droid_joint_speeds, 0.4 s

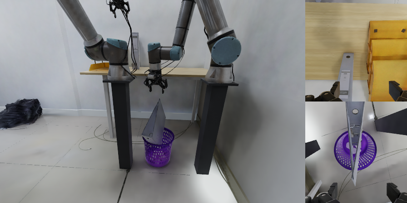R joints 160 -63 142 -170 -104 88, 65 68 -101, 24 -7 -97, 30 95 1, 87. L joints 73 -127 112 -102 -81 -17, 367 376 422, 49 2 -87, -4 100 0, 87. Camera -804 40 149, 94 6 -35, 7 -100 1

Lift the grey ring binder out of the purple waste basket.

[0.18, 0.20, -0.03, -0.12, -0.07, 0.19, 0.01, 0.00, 0.00, 0.00, 0.00, 0.00, 0.00, 0.00]
